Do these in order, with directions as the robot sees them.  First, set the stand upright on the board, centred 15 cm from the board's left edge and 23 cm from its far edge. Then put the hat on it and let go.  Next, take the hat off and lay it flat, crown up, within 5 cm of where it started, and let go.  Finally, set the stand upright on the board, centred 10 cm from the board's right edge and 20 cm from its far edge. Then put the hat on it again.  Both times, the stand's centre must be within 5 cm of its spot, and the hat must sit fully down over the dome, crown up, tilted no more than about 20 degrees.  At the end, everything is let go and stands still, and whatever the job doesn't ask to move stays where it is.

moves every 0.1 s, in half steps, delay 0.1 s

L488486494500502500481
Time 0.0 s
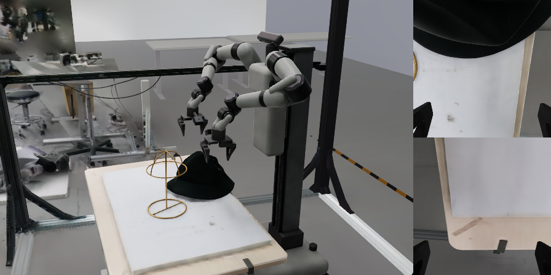C521 R481684742499600500406499467089e514597811 L508683657497600499595503532089e578596622

L479474488500504500481
L457448475497508503490
L445434465497512503500
L431422460495514505500e491454512
L428418455495514505500e487456513
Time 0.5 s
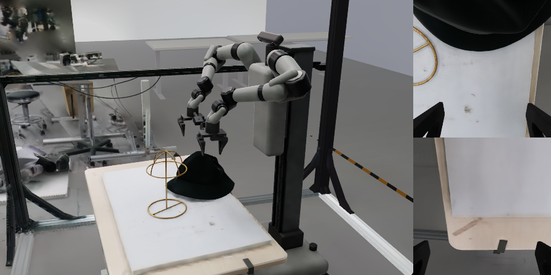C521 R481684742499600500406499467089e514597811 L500672652496600498596504526069e578592623

L427420459497514505500
L423424460497514505500
L422436456497514503500
L418438455497516503500
L425452460497514503493
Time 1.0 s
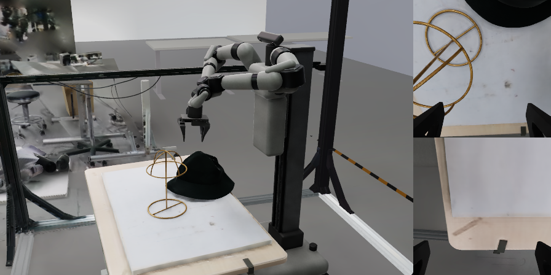C521 R481684742499600500406499467089e514597811 L479652639491600496599509512069e572586625

L437466467497512503493
L447478473496512501500
L463486482498508500500
L470490484500506500500
L470494486498508500500e474496510
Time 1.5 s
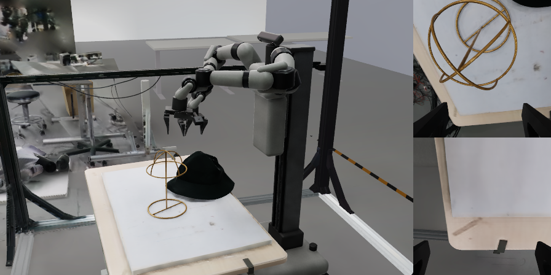C521 R481684742499600500406499467089e514597811 L468645633488599495599512504062e564588626

L471494482498506500500e476494512
L475494489498506500500
L476492493
L480494494498504502500
L488498492
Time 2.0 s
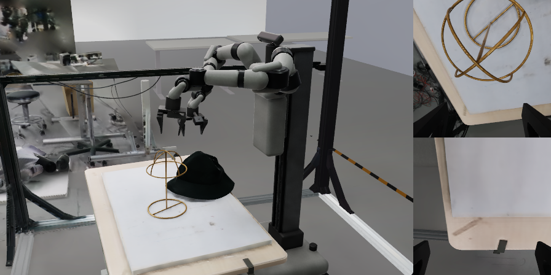C521 R481684742499600500406499467089e514597811 L462643630488599495599512500062e560588627

L490500492
L490498492500502498500e488490511
L488498494e486486511
L487496495498504500500
L490498500
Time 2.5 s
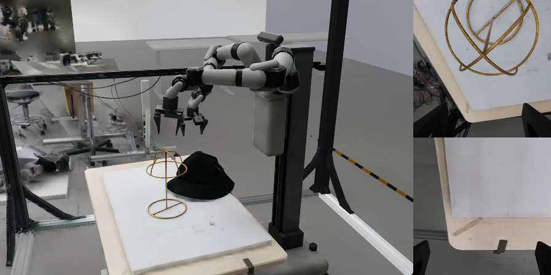C521 R481684742499600500406499467089e514597811 L459642628488599494599512498062e558587629

L496502501
L498504498
L498504498
L498504498
L498504498
L498504498
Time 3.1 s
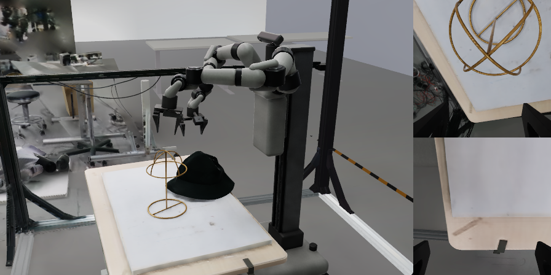C521 R481684742499600500406499467089e514597811 L459642628487599494599512497062e557586629

hold
hold
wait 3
L501516504
L500532508
L499556513
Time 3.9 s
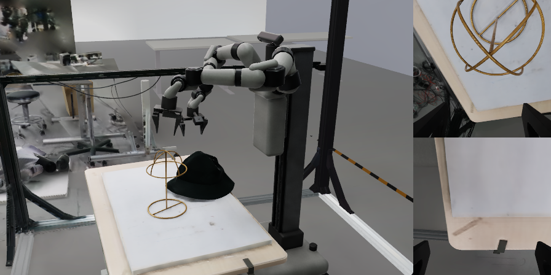C521 R481684742499600500406499467089e514597811 L458643628487599494599513497062e557587629

L499572521
L500556518
L499554513
L493558506
L495558505
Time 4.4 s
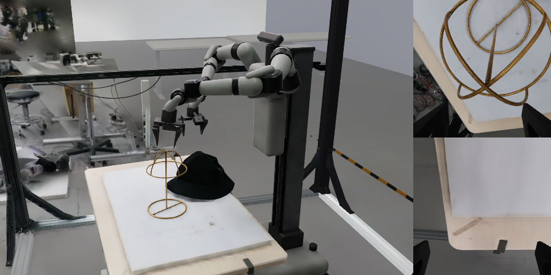C521 R481684742499600500406499467089e514597811 L457658630486599494599514496062e554592629

L502554502
L497534497
L495528497
L498516500500500500460
L502510502502500500460
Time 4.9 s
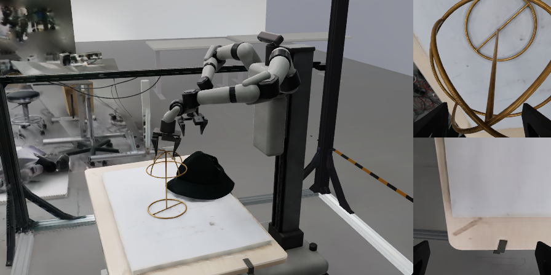C521 R481684742499600500406499467089e514597811 L456667630487599494599513496048e552597629

L500502498500500500460
L502502500500500500466
L502502500500500500466
L500502500500500500466
L500482500
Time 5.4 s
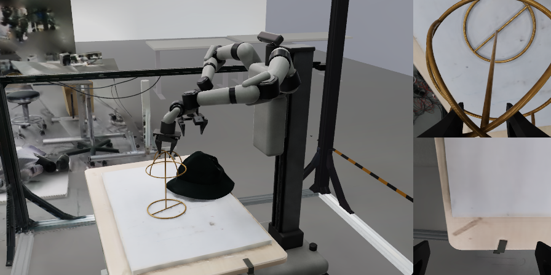C521 R481684742499600500406499467089e514597811 L456667630487599494599513496035e552596629

L500462500
L500452502
L495440505
L492452502
L494470501
L497482503
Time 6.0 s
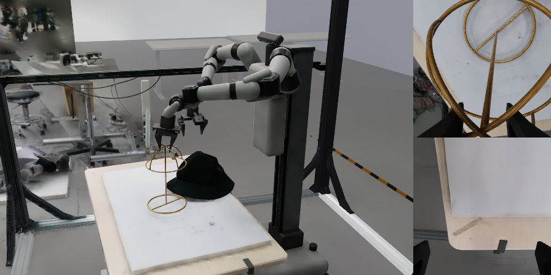C521 R481684742499600500406499467089e514597811 L456661631487599494599512496035e553594629

L499484504
L499484504
L498486502
L496486501
L496488501
L498492500
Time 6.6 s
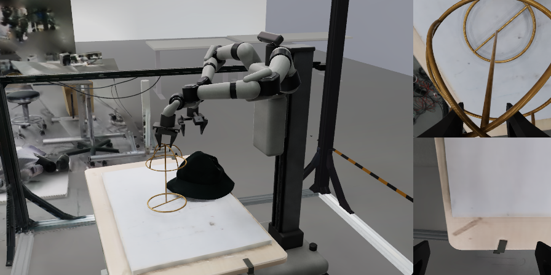C521 R481684742499600500406499467089e514597811 L456660631487599494599512496035e553594629

hold
hold
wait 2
L509500484500498500490
L517500465500494500490
L528498442500490500490
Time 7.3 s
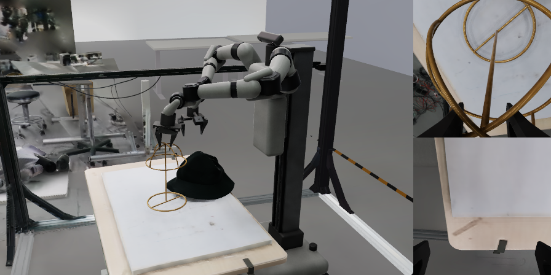C521 R481684742499600500406499467089e514597811 L457659630487599494599513496035e554593629

L531500431500490500490
L531502431500490500490
L533504429500490500490
L532504427500490502490
L532502425500488502490
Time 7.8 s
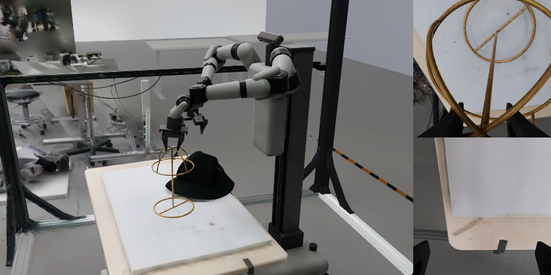C521 R481684742499600500406499467089e514597811 L466658613488599493599512503035e561592626

L522504446500492502490
L523504448500492500490
L525504441500492502490
L533504429500490502490
L526504443500490500490
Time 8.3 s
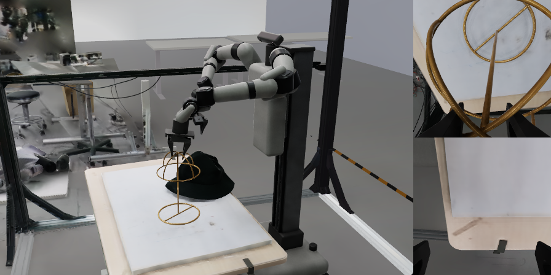C521 R481684742499600500406499467089e514597811 L471657601488599493599512508035e564591625

L525510449500490500490
L522514454500492500490
L522518454500492500490
L514514470
L508520480
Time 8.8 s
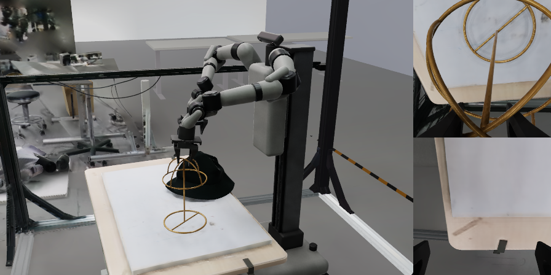C521 R481684742499600500406499467089e514597811 L477659590490599493598511515035e567592624

L503526485
L507532484
L505526487
L502520491
L500518492
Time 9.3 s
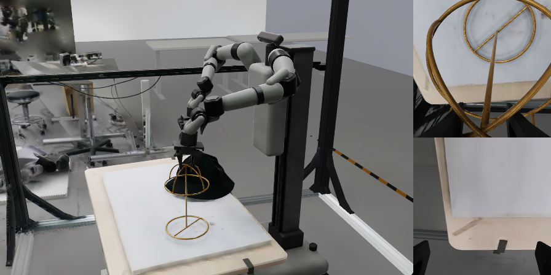C521 R481684742499600500406499467089e514597811 L478663588489599493598512516035e567593623

L499518494
L500518492
L500518492
L501518494
L501514496498500502528
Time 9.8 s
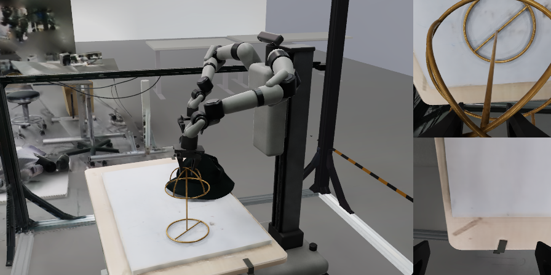C521 R481684742499600500406499467089e514597811 L479666587489599493598512516035e566595623

L501510496498500502528
L501508496500500500525
L500510500500500498507
L503510497
L507512494
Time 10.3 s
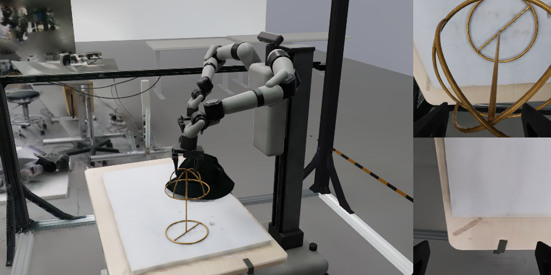C521 R481684742499600500406499467089e514597811 L478666587488599492598513515062e566595623

L505512497
L504510499
L502506502
L502504500
hold
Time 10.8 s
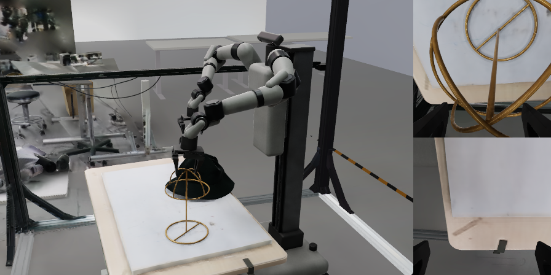C521 R481684742499600500406499467089e514597811 L478666586488599492598513516062e566594623

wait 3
L502484502
L505466503
L507436515
L510408524
L512428542501496504509
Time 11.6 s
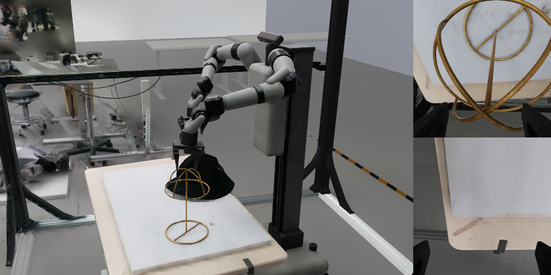C521 R481684742499600500406499467089e514597811 L479658589489599492598512515062e569591624

L512462561501492504509
L515490573502494502505
L510494572503494503500
L506492572503494505500
L506494572503494505500
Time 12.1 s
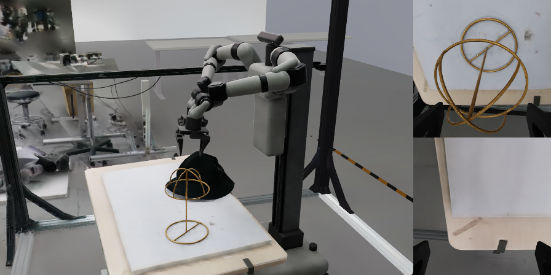C521 R481684742499600500406499467089e514597811 L482654604488599493597513521069e576584625

L510498570503494505500
L509500574503494505500
L509498574501494506500
L509498574503494503500
L509500576503494503500
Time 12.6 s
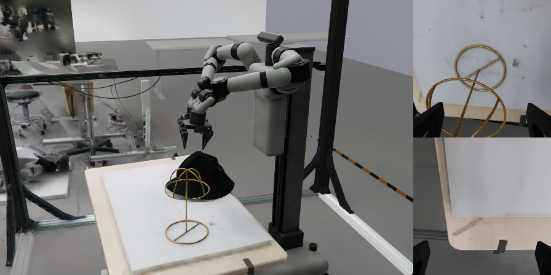C521 R481684742499600500406499467089e514597811 L485655624486599494595515529069e579581626

L507500574503492505500
L508502580503494505500
L507502576503494503500
L507502583503496503500
L508502580503496503500
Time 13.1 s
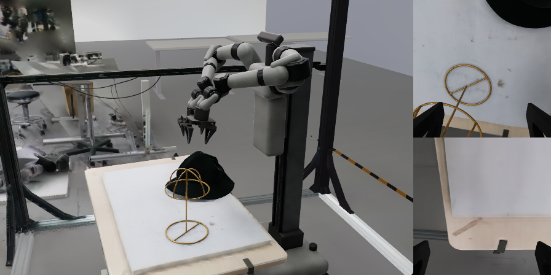C521 R481684742499600500406499467089e514597811 L488656639484599495592517536069e578581627

L511502582503496503500
L510504580503496503500
L509504582505496503500
L508504580505496503500
L507504574503496503500
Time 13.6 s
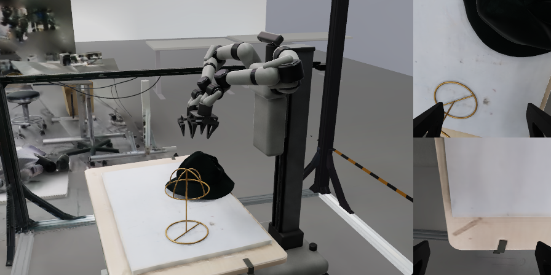C521 R481684742499600500406499467089e514597811 L490657658482598495589518542069e572583627

L504502552
L504502544502498502500
L503498538e477498507
L505500540505498503500e480492511
L501498533
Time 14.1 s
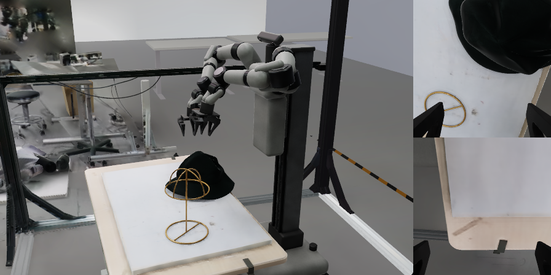C521 R481684742499600500406499467089e514597811 L493659671481598497587518546069e564587627

L499496521
L498496519
L500498518e488486511
L502498518500500502500e491478512
L497494513
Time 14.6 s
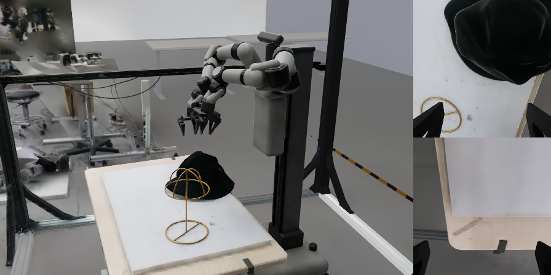C521 R481684742499600500406499467089e514597811 L493659675481598497586519547069e561586629

L495494513500498502500
L499500515
L497498507e498482509
Le504478509
L496492499
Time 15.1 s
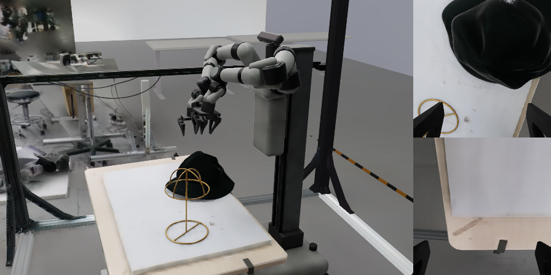C521 R481684742499600500406499467089e514597811 L494659677481598497586518548069e559584630

L495492503
L495496503
L497496503
hold
hold
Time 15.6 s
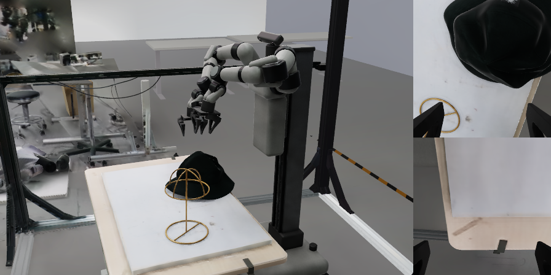C521 R481684742499600500406499467089e514597811 L493659677480598497586519547069e559583631

hold
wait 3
L498516498
L496532499
L496558499
L498578498e478532503
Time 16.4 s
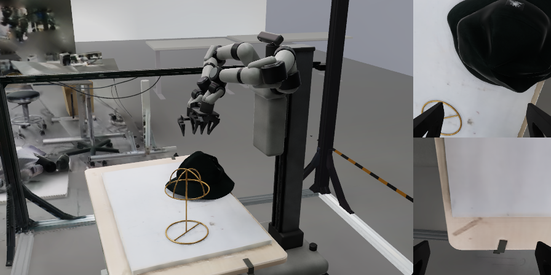C521 R481684742499600500406499467089e514597811 L491663677478598497586520548069e557586631

L500564500e482520504
L496558501
L490566502
L502558500
L506542501
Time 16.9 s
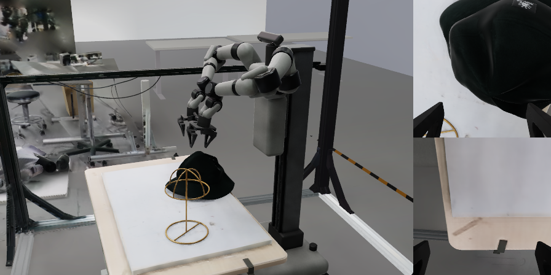C521 R481684742499600500406499467089e514597811 L489677676479598497586519548069e553592631

L496534501
L496538499
L504540499
L504524499500500500460
L506512501500500500460
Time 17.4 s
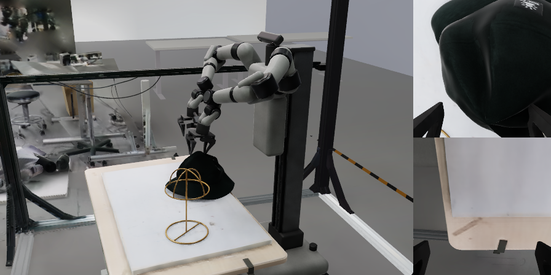C521 R481684742499600500406499467089e514597811 L487684676479598497585520548056e550597632

L506508501500502498460
L506506501500502498465
L508506500500502498481
L508508500500500498487
L508506500500500498489
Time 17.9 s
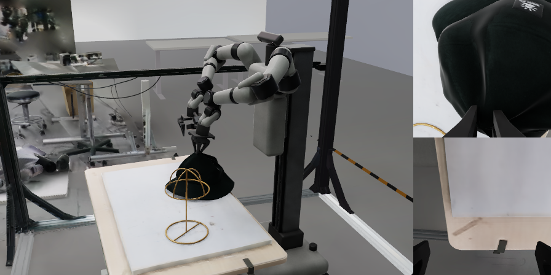C521 R481684742499600500406499467089e514597811 L487684676478598497585520548012e550597632

L506504501500500498490
L506504501500500498490
L504484501
L506466499
L500434502
L493410497
L485416497
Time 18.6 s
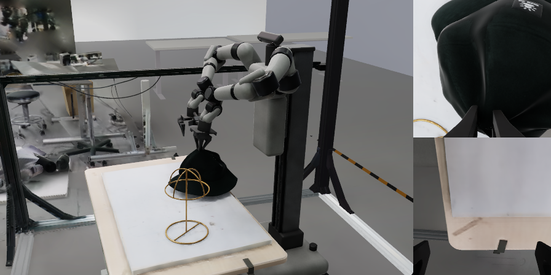C521 R481684742499600500406499467089e514597811 L489676677481598497586518547011e552593632

L489436498
L496466501
L496482501
L494486501
L494488501
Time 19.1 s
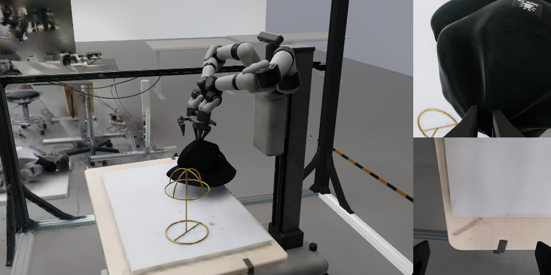C521 R481684742499600500406499467089e514597811 L489669677480598497586519547011e554587632

L492488502
L492488502
L494490501
L498496500
L500498502
hold
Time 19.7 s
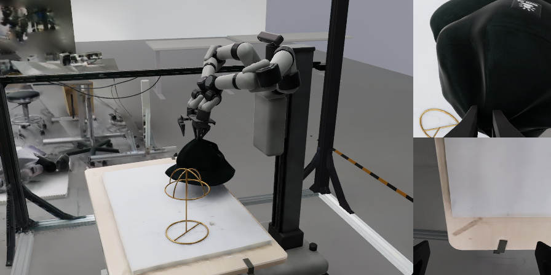C521 R481684742499600500406499467089e514597811 L488668677479598497586520547011e554587632

hold
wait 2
L497486486500498500490
L496472474500496500490
L493448452500492502490
L488432439500488502490
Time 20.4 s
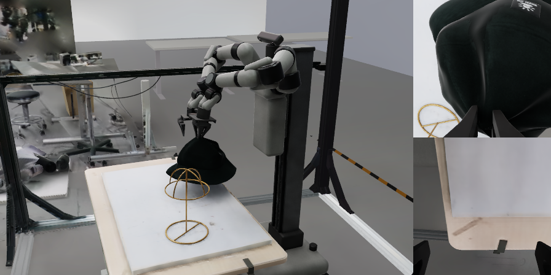C521 R481684742499600500406499467089e514597811 L488663673481598497585518550011e558582632

L487420425498486502490
L486416419499486504490
L488418412498484502490
L488418410498482502490
L486422411498482502490
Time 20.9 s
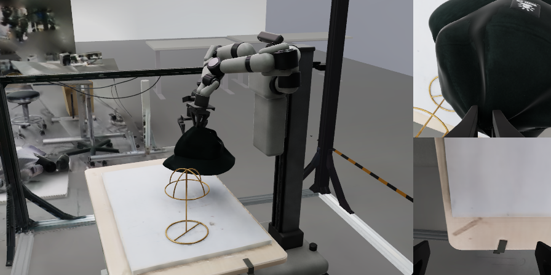C521 R481684742499600500406499467089e514597811 L487646656482598495579518559011e569572633

L487424409498484502490
L487430407498484502490
L488434404498482502490
L491448416500484502490
L492456428500486502490
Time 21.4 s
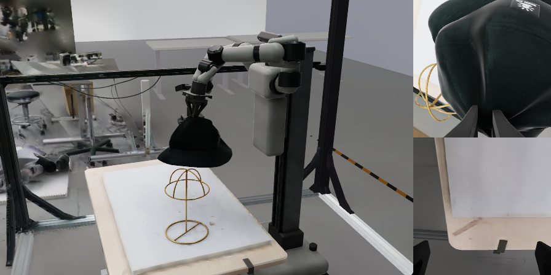C521 R481684742499600500406499467089e514597811 L484629634482598492569519570011e576566636

L493464434500488500490
L493476459498494500490
L492478457498492500490
L490478449500492500491
L489470427498486500491
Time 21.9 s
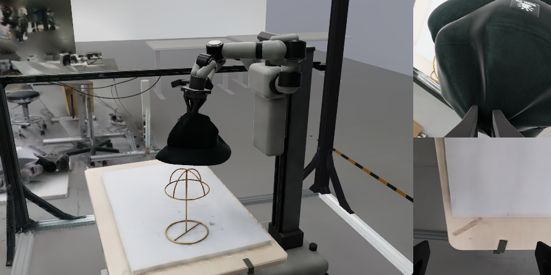C521 R481684742499600500406499467089e514597811 L483621620482598490562519577011e576565636

L494484458500492500491
L496492456500492500491
L490490447500492500491
L491486424500488500491
L496498456500494498491
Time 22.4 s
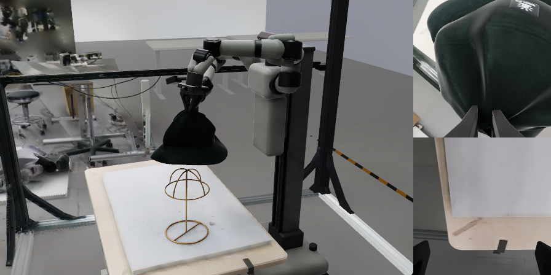C521 R481684742499600500406499467089e514597811 L481616605482598488554520582011e572566637

L496508456500492498491
L491512445500488498491
L493516424500484498491
L495540442502490498491
L496562454502494498491
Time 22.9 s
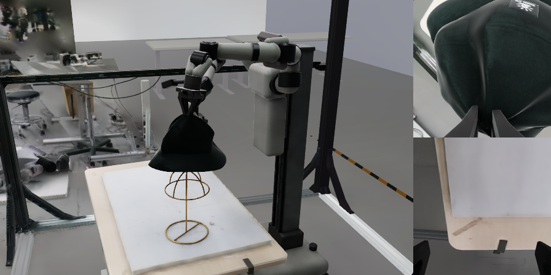C521 R481684742499600500406499467089e514597811 L480616590483598486544520588010e566569636

L494572464500496498491
L497576476
L499576488
L498578498
L502550498
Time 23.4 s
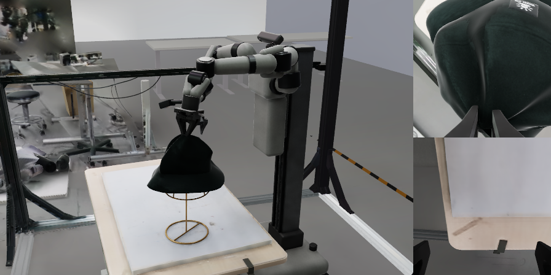C521 R481684742499600500406499467089e514597811 L478633585484598486542520588010e563575633

L503546495
L499546496
L500552498
L502540500
L500530498e500520490
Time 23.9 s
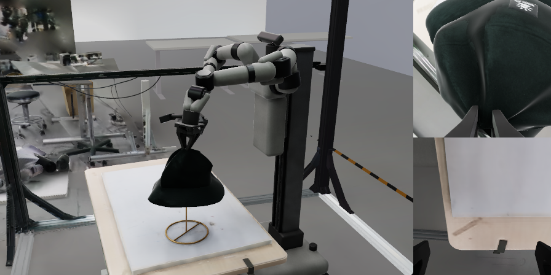C521 R481684742499600500406499467089e514597811 L479646584485598486542519589010e562580630

L498526498e502518489
L502528498
L507532496
L503522495
L502518498
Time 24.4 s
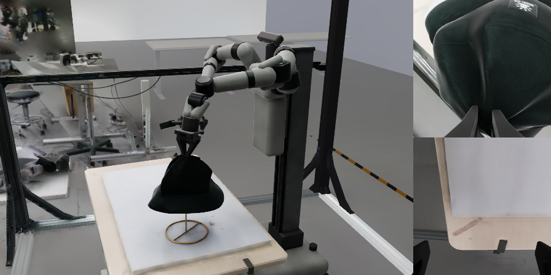C521 R481684742499600500406499467089e514597811 L478650584484598486542519588010e562583629

L500516498
L500518500
L500518500
L498516500
L498510500
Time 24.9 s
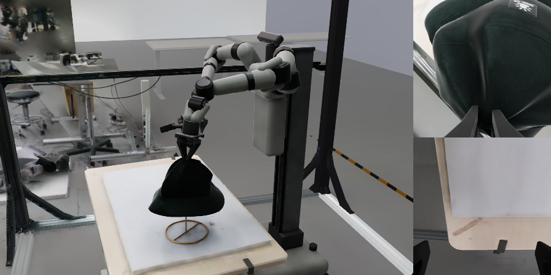C521 R481684742499600500406499467089e514597811 L479653584484598486542519589010e562584629

L498506500
L500506500
L498506500
L498506500
L500504500
L502504498
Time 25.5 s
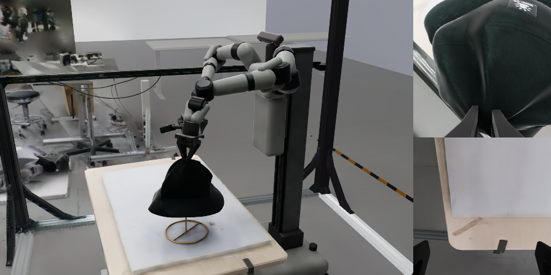C521 R481684742499600500406499467089e514597811 L478653584484598486542520588010e562584628

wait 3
L502498500500500498526
L502494500500500498526
L500488500502500500520
L502486500
L504474499500500500511
L507462503500500500511
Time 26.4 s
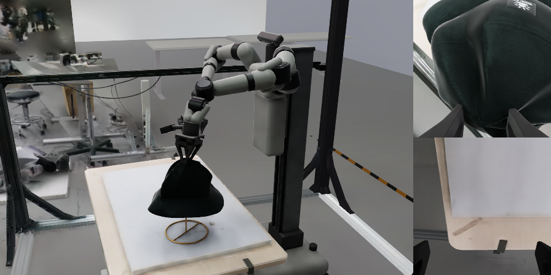C521 R481684742499600500406499467089e514597811 L478652584484598486542519589038e562583629

L510440508500500500532
L515426511500500498527
L514420509498498500515
L512424509
L512446509
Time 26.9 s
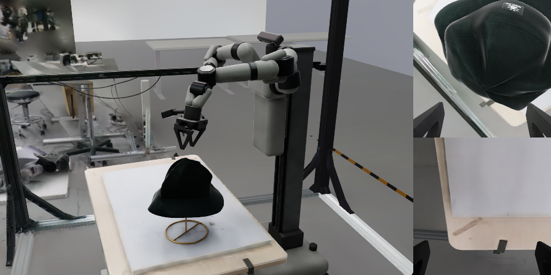C521 R481684742499600500406499467089e514597811 L480637587483598486543520588069e565578630

L512460506
L509480504
L507492503
L507498503
L506498501
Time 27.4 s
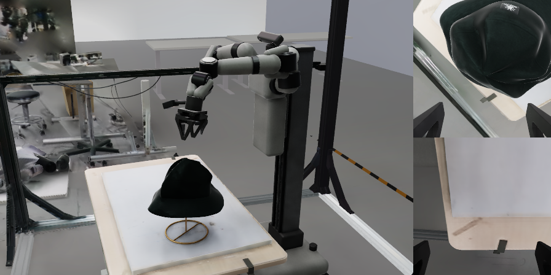C521 R481684742499600500406499467089e514597811 L481632588483598486542520588069e567575632

L504496499
L502496500
hold
hold
hold
